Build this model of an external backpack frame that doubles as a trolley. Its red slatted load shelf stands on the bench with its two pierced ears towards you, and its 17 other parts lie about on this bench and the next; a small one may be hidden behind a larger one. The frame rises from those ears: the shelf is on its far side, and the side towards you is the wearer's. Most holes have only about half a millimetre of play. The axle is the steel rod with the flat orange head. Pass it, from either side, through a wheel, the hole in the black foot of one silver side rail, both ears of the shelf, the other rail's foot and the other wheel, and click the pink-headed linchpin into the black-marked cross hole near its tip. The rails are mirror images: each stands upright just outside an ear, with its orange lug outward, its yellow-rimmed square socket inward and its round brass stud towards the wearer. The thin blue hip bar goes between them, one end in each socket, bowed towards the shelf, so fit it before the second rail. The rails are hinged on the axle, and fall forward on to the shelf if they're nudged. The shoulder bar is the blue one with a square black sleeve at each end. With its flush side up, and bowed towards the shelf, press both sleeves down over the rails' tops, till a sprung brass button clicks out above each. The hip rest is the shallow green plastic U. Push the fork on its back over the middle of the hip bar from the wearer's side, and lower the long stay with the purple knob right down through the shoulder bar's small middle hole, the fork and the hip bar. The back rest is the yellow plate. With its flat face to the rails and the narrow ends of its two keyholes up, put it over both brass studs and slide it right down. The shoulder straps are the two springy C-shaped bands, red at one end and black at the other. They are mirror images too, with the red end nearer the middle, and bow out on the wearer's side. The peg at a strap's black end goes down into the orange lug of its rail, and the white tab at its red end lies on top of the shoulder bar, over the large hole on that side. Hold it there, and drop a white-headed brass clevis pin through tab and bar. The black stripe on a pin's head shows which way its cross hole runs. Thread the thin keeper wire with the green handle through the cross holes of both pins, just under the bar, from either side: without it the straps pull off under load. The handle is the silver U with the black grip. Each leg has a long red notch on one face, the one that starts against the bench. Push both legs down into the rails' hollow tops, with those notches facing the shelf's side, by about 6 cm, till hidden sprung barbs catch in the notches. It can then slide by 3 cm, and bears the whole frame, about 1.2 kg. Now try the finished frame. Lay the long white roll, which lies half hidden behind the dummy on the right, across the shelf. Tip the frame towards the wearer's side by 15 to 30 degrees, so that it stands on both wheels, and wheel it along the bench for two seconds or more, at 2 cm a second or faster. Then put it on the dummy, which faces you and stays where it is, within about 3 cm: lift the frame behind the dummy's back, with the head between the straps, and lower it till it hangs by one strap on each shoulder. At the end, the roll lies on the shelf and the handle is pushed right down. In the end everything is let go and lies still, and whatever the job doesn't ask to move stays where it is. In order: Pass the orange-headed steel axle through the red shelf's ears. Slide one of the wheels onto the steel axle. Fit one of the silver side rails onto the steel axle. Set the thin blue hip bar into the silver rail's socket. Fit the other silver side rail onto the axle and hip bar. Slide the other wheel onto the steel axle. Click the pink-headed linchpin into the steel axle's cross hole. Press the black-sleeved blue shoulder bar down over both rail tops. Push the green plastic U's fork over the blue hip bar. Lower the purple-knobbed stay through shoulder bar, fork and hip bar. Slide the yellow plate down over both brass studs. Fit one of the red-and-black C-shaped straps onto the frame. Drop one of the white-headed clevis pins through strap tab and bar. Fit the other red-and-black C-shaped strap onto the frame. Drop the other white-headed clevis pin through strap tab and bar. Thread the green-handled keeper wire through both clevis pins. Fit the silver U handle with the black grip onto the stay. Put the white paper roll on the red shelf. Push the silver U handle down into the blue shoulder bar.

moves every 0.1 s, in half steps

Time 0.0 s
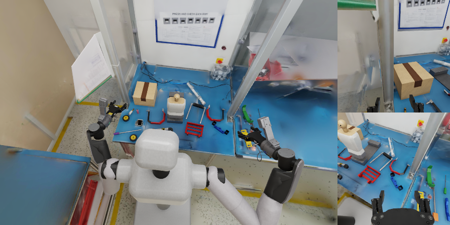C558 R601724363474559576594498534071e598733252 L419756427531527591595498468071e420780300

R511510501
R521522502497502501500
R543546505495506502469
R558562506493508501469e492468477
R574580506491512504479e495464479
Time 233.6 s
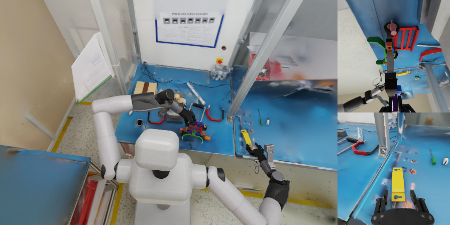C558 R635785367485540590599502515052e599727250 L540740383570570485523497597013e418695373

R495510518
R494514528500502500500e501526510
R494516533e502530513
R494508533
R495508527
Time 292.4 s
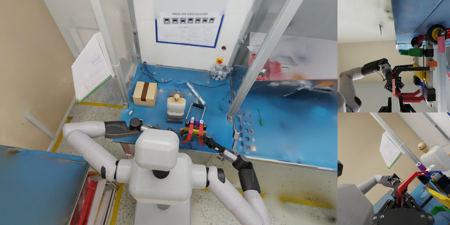C558 R543737359414474544517567572007e597734252 L516749361597512480521499598016e381713350

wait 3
R500508500
R500514500
R499518502
R499516502
R500510500
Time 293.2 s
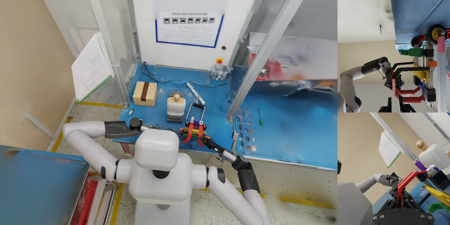C558 R542740359414474544517568572007e598735253 L516749361597512480521499598016e381713350

hold
hold
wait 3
R499502502
R498504504
R498502504
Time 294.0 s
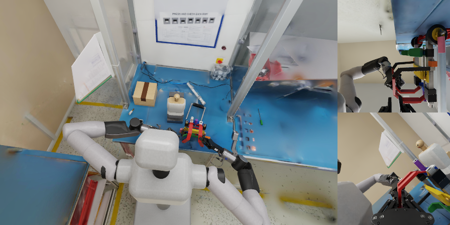C558 R542741359414474544516567572007e598735253 L516749361597512480521499598016e381713350

hold
hold
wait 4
L496506512500496504500
L490514522498492508500
L480528546494484515500
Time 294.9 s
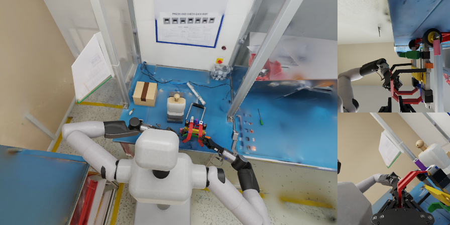C558 R542741359414474544516567572007e598735253 L514751364597515483517501599016e380712349

L471540566491478520500
L454548589492470527517
L443556601489464533517
L430554603489462533511
L424552598489464533500
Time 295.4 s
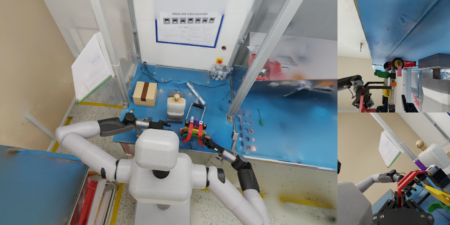C558 R542741359414474544517567572007e598735253 L501764386591540507487512598032e376709344

L415548595489462533500
L409546592489462533500
L401540583490464531500
L394536579490464531500
L389532572488464530500
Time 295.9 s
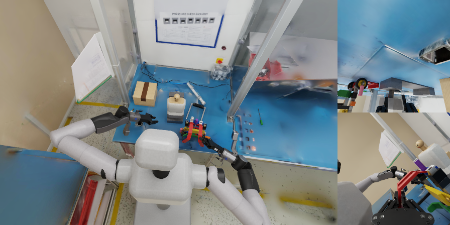C558 R542741359414474544516567572007e598735253 L479775405572564527455513589032e374707340

L385528565488464530500
L377522559489464528500
L376516553489466528500
L372510547487466527500
L373504541488468526500
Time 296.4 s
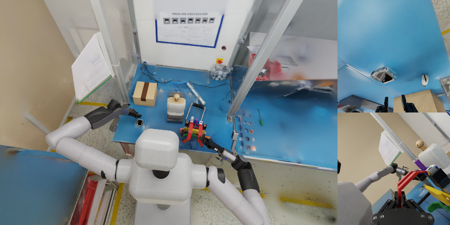C558 R542741359414474544516567572007e598735253 L445781420539585536426506567032e372705336

L386504522489472524500
L402506504489478524500
L434506496491484516500
L457504500494490511500
L478504499497496505500
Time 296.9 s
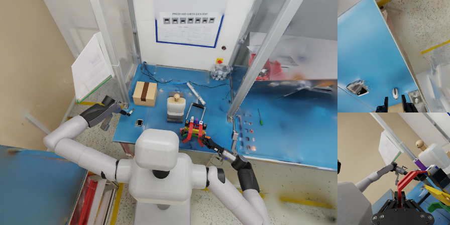C558 R542741359414474544516567572007e598735253 L426782421521592534416498555032e372704335

L492500502
hold
hold
L504508502500492500500
L508516502500486500500
L512524504500492500500
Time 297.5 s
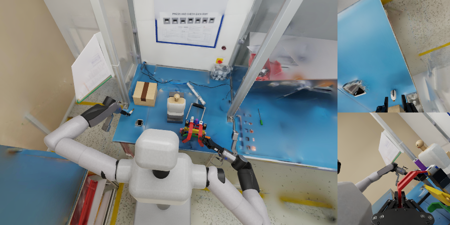C558 R542741359414474544516567572007e598735253 L426784422518592536413498549032e372704335

L511530508
L506532510
L504534509
L503528506
L504522505e509492514
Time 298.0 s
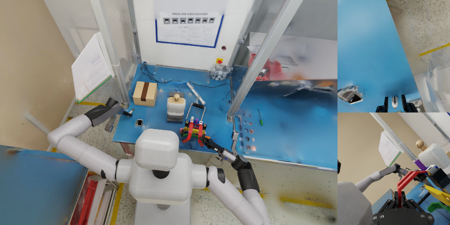C558 R542741359414474544516567572007e598735253 L428791424518592536413498549032e374705339

L502512501e506490510
hold
L502498501500500500468
L502500501500500500468
L502500501500500500481
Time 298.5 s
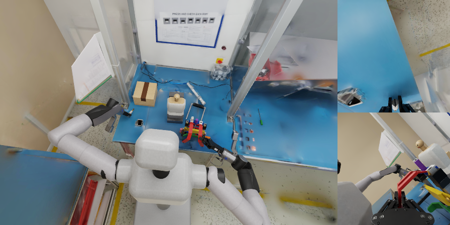C558 R542741359414474544516567572007e598735253 L428792424518592535413498549014e374704340

L502500501500500500487
L502500501500500500487
L500500500500500500487
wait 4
L500486500
L500470500
L501446503
L501430503
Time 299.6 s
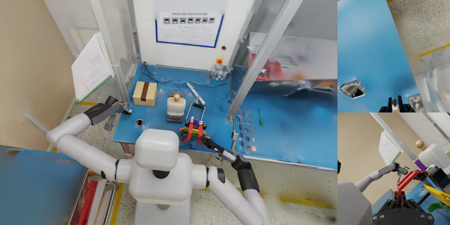C558 R542741359414474544516567572007e598735253 L428787424518592535413499549014e374702339

L527434505503500490490
L550446504503500481490
L575444504504500472490
L590434506505500466490e504484502
L597434514505498466490e508482511
